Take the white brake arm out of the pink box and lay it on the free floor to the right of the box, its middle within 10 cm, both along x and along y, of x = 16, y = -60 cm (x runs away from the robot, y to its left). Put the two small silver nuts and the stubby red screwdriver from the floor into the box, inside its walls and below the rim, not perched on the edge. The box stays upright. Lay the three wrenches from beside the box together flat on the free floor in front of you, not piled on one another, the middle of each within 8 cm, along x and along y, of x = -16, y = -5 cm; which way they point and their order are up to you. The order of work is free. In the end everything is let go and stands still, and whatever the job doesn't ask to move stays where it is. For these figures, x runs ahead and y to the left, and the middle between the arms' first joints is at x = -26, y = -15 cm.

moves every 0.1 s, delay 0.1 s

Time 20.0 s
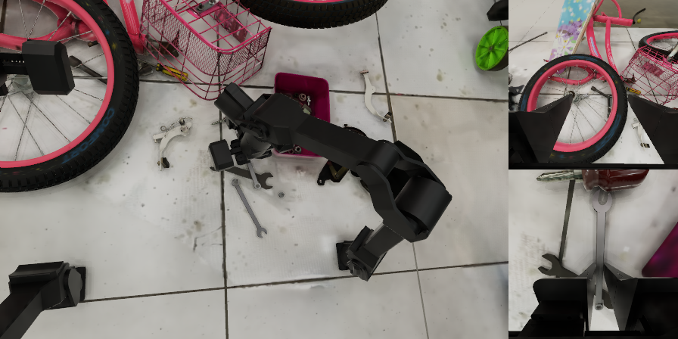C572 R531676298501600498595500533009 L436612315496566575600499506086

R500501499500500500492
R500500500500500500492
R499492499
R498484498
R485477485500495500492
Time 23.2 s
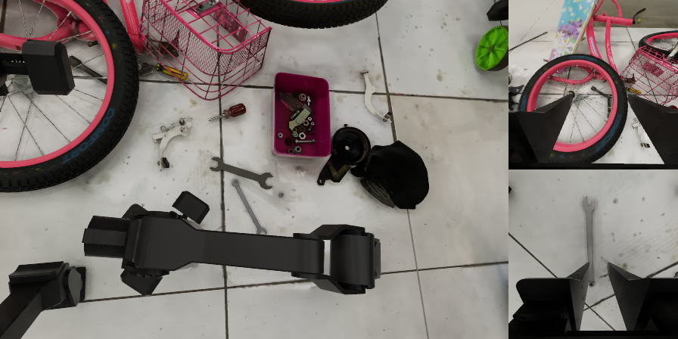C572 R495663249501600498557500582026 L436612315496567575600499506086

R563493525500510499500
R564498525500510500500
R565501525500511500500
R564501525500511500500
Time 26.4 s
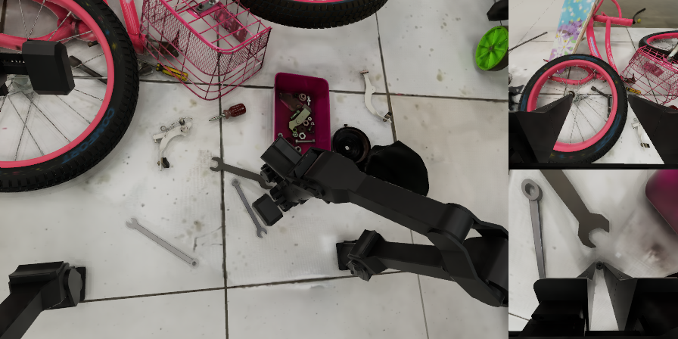C572 R554676274501600498580500561008 L436612315496567575600499506086

R499468504
R500455506
R502451522
R504453535
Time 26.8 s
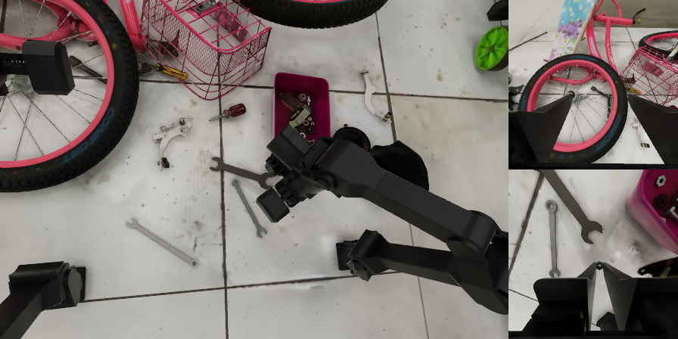C572 R554661277502600497580500560008 L436612315496567575600499506086

R506468553
R506482562501500500492
R507502565
R507514563
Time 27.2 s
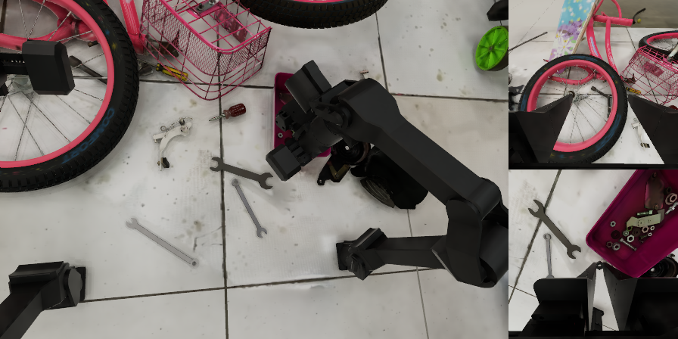C572 R556653300501600497580501560008 L436612315496567575600499506086

R506530548
R503539534
R501537517
R501529507
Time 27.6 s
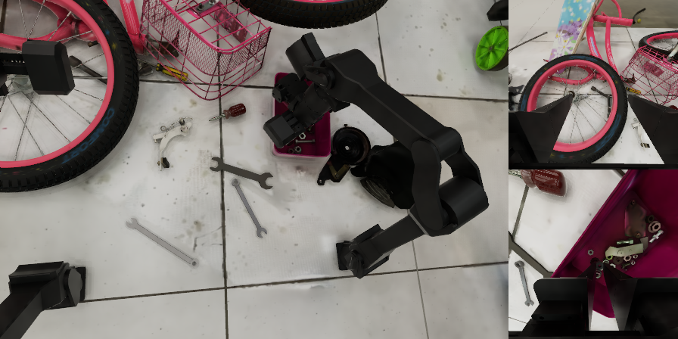C572 R557667315501600497580501560008 L436612315496567575600499506086

R500518502
R501514500
R500506500501499500516
R500502500501500500516
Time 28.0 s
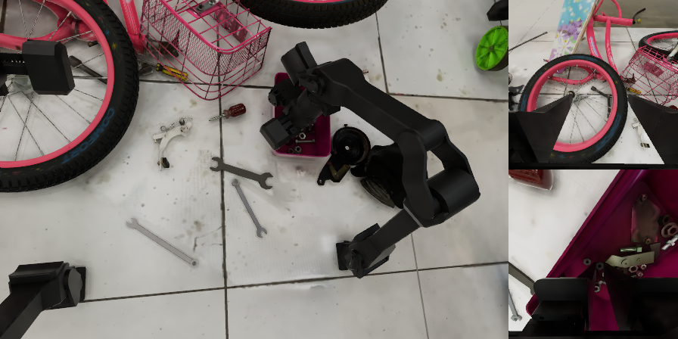C572 R557673315501600497580501560009 L436612315496567575600499506086

R500500500501500500515
hold
hold
hold
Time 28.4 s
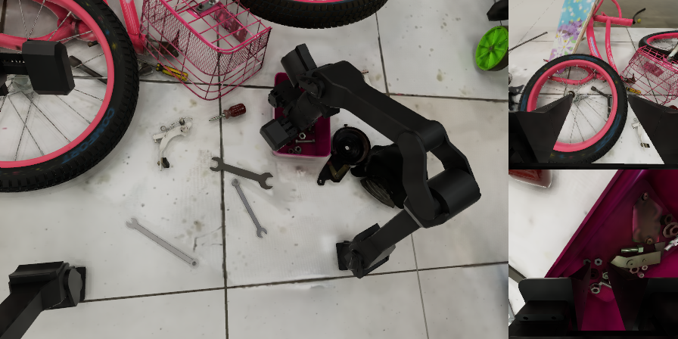C572 R557673315501600498580500560024 L436612315496567575600499506086

hold
R500492500
R500485500
R495471503501498501538
R491460502502497501538
R479464506509486506525
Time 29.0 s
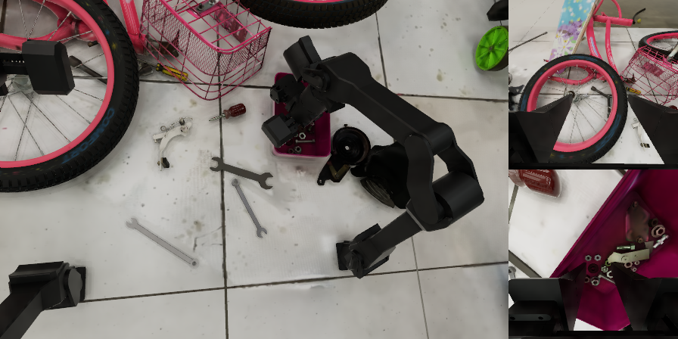C572 R556662316501600499579500562059 L436612315496566575600499506086

R470475509516475510500
R463493510520467513500
R462502510522465514500
R461510511521467513500
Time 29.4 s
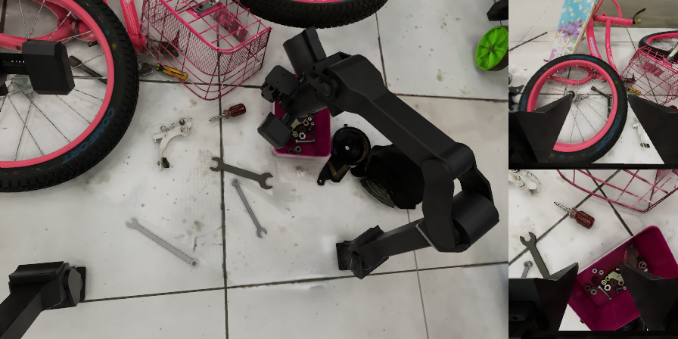C572 R542657319480596520549492587063 L436612315496566575600499506086

R461511512520469513500
R472512509513479508500
R483511506507489504500
R493506503502497501500
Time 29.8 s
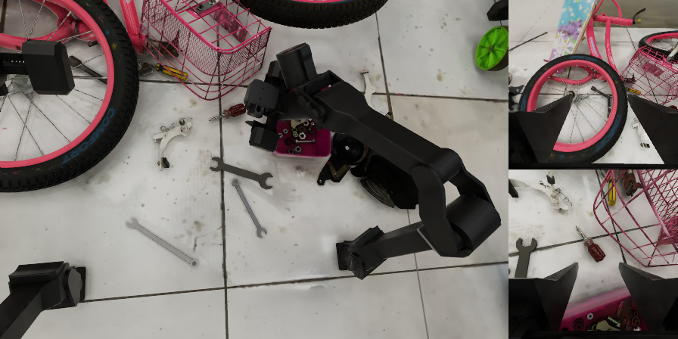C572 R531662322460588528522480595063 L436612315496566575600499506086

R497503501
hold
hold
hold
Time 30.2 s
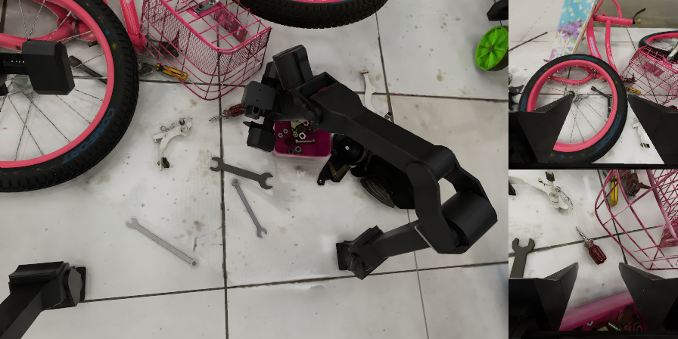C572 R530663323460587528521479595063 L436612315496566575600499506086

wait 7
R495507503500499500500
R491513507500498500500
R487520509
R486525510500498500500
R490521507
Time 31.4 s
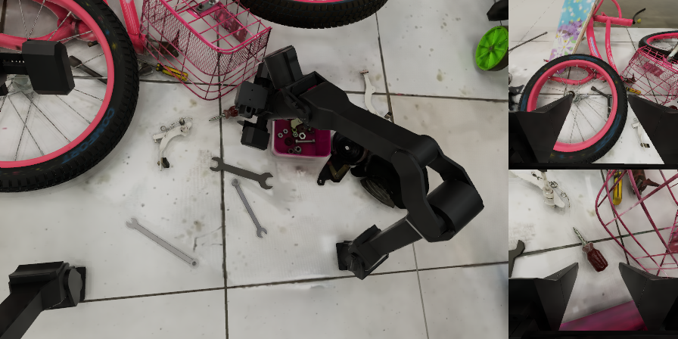C572 R526670325459587527519479596063 L436612315496566575600499506086

R496514503
R499506501501500501460
R500503500500500500460
R500501500500500500460
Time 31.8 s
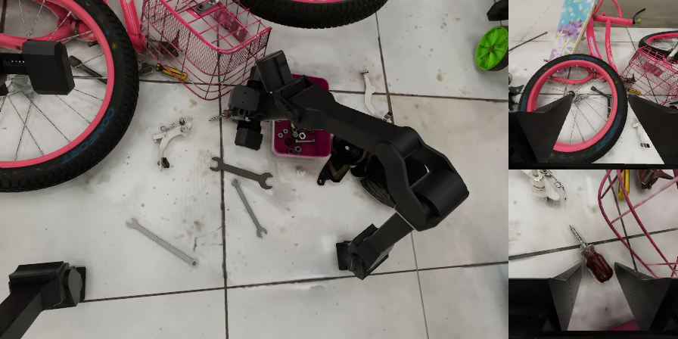C572 R525674326458587527518479596037 L436612315496566575600499506086

R500500500500500500464
R500500500500500500464
R500501499500500500464
hold
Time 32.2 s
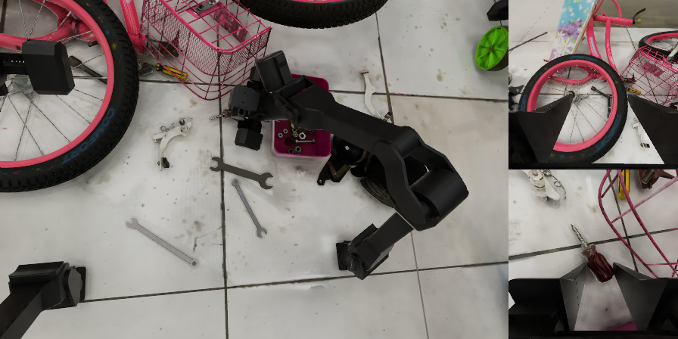C572 R525674326459587527518479596036 L436612315496566575600499506086

hold
hold
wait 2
R501492500
R501484500
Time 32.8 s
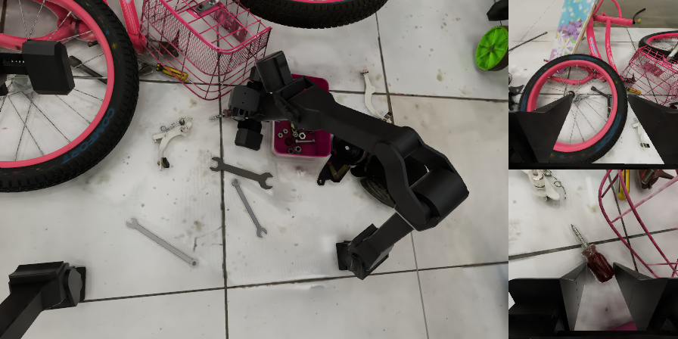C572 R525673326459587527518479596036 L436612315496566575600499506086

R506465499499506501490
R513452498498513502490
R529456495497530504490
R540465492495543506490
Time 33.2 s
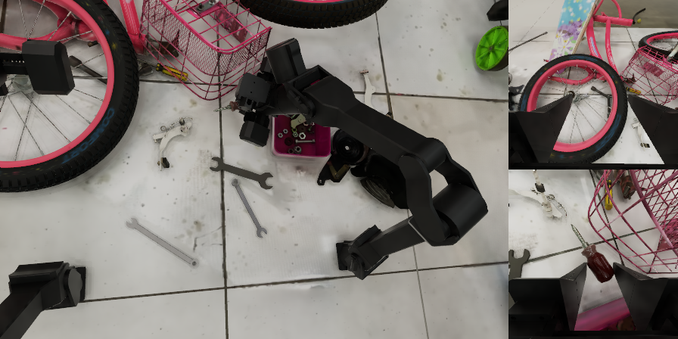C572 R530658325462587532536482592036 L436612315496566575600499506086

R547481490494549507490
R547488490494549507490
R549499490494549507490
R550503490494549507490
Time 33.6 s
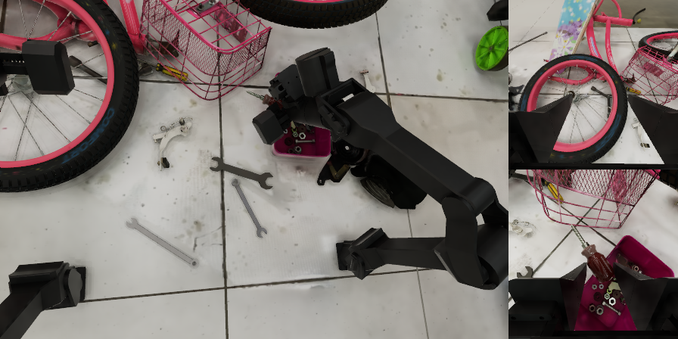C572 R549652322482588545588493548036 L436612315496566575600499506086

R544522490495543506490
R539535491495538505490
R523538495497521503490
R509532498500507501490
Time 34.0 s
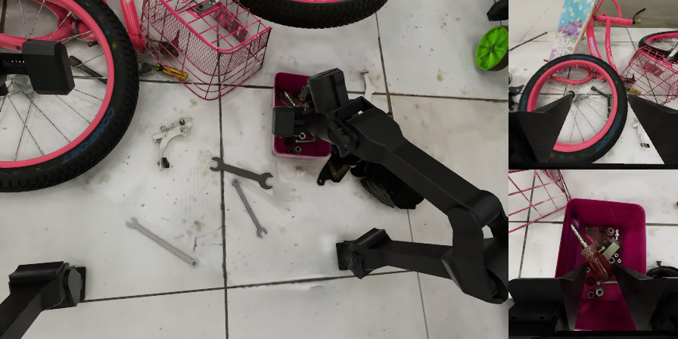C572 R564663319500590544600501498036 L436612315496566575600499506086

R501523500
R500515500
R500507501500500500514
R500503500500500500512
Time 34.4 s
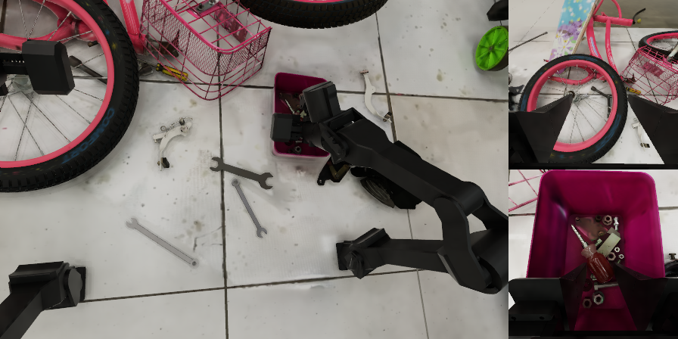C572 R564670319500589545600500500036 L436612315496566575600499506086

R500500500500500500511
hold
hold
hold
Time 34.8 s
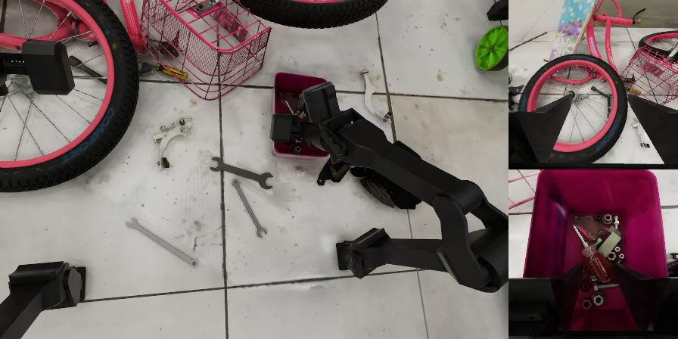C572 R564670319500589545600500500046 L436612315496566575600499506086

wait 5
R498493496
R497486492
R486478480496488497487
R476474471493477494487
